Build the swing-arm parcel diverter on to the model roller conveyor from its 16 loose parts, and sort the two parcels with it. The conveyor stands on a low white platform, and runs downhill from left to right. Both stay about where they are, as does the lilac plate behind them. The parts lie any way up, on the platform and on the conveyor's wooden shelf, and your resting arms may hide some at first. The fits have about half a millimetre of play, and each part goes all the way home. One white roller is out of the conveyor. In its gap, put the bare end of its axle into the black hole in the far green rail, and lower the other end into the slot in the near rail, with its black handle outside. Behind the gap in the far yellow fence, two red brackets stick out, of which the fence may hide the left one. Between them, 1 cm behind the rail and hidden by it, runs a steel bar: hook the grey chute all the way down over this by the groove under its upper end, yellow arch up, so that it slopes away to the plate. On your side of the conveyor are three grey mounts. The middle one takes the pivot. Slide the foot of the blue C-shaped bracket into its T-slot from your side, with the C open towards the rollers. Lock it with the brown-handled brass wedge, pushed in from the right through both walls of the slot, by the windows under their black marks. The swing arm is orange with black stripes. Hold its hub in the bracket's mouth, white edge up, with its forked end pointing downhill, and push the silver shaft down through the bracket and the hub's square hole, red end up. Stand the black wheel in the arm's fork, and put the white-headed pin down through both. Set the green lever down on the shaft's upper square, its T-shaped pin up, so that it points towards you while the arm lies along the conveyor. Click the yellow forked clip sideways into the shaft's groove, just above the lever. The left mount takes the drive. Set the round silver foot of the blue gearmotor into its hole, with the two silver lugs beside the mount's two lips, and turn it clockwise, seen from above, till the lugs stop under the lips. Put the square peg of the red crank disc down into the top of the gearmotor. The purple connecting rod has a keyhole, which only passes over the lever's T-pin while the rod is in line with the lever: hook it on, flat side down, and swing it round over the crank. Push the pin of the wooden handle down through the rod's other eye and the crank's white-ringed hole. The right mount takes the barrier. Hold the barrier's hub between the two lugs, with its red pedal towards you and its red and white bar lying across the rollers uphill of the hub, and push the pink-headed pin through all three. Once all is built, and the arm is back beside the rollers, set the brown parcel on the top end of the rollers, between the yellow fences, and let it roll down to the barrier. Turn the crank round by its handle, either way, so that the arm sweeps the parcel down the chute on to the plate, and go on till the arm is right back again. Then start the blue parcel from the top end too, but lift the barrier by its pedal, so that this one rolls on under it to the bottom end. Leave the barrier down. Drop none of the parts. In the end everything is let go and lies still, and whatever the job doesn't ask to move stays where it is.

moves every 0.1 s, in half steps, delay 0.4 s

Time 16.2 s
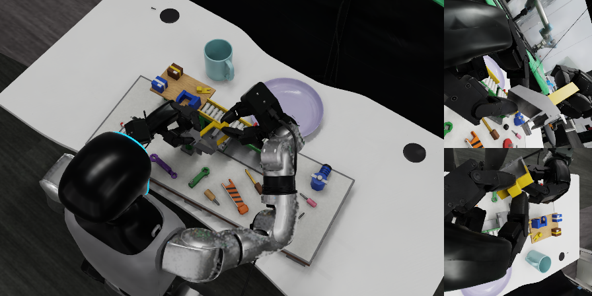C559 R500774426405530491497520598012e524773369 L485790428583528452445554437007e415798398

L490510518500498500505
L490510518500498502505
L490510518500498502505
L493506515500498500505
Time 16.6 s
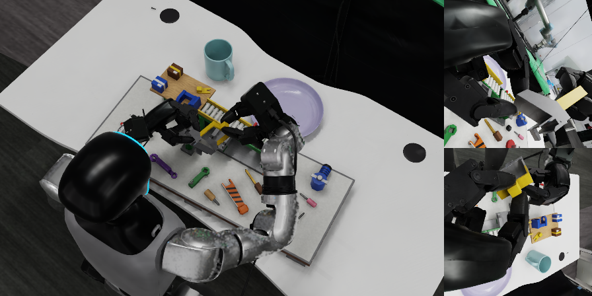C559 R500774426405530491497520598012e524773369 L484792431583528451444554437010e415797400

L494504509500498500505
L496502507500498500505
L497502505500498500505
L497502505
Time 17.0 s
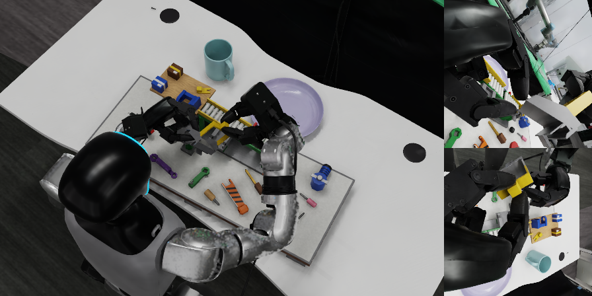C559 R500774426405530491497520598012e524773369 L483794433582528451444554437010e415797401

L497500505
L497500504
hold
hold
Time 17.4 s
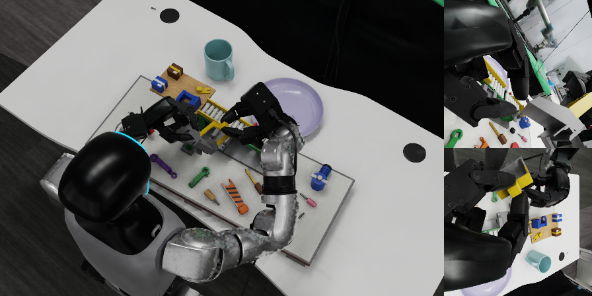C559 R500774426405530491497520598012e524773369 L483794433583528451444554437011e416797401

hold
R504490503500502498492 L504504503497492514500
R507478504 L505508503495484525500
R515472507501510486492 L512514502499480535505
R520474512501516474492 L518518504501478535505
R525482518503520466492 L521522508507476534506
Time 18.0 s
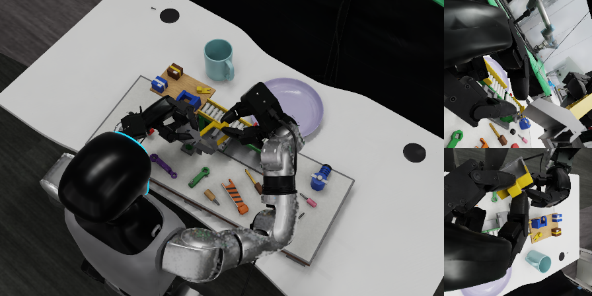C559 R500774426405530491497520598012e525773369 L483794434583529452445553436011e415797401

R528488524503520466492 L523526509512474531506
R536498532502522464492 L527526510519474528507
R543504540502524464492 L527526510523472527506
R551518550502526462492 L524524511525472526507
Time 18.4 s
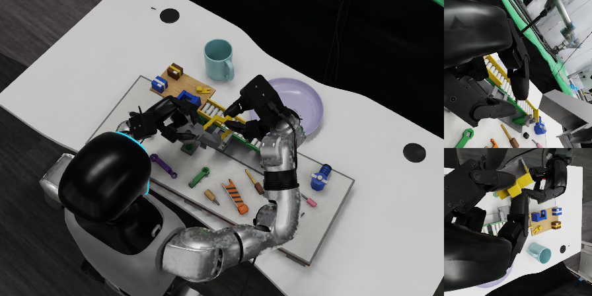C559 R502768427409541497505518598012e526768370 L485796435581545463444541428011e414797400

R556526555502526460492 L522522511528474522506
R553536558504524460492 L519518508529476518507
R556542557504524462492 L517516506529478516506
R544534544502518472492 L511512504524482513506
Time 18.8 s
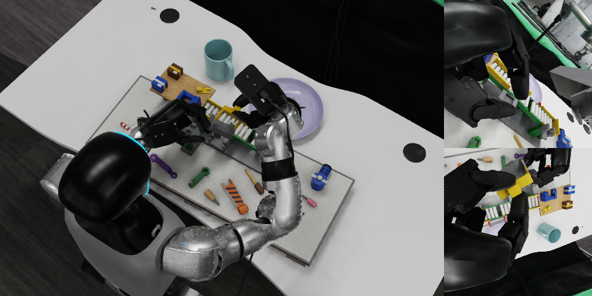C559 R508768434420559509520514597012e525763373 L489801437577561482450540423013e418798400

R542536542502516472492 L509510504524484511506
R542544546505516468492 L509508504525482509505
R538542541504516470492 L510506502525484507505
R538540535504514472492 L508502502525486505505
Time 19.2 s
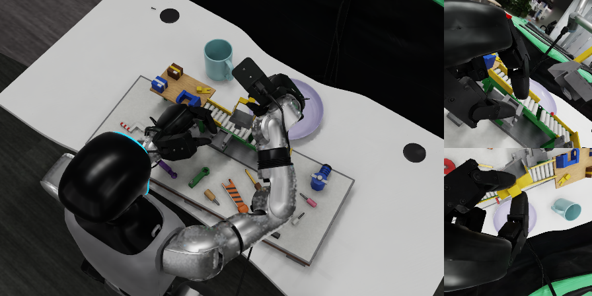C559 R516775443434573518534508594012e522762377 L492804438572570501456547423015e421799399

R533538529503512474492 L506500499523488505505
R527536528503510476492 L507498497522488505505
R524530521503508478492 L505500497517490506505
R519524514501506484492 L503500496513494505505
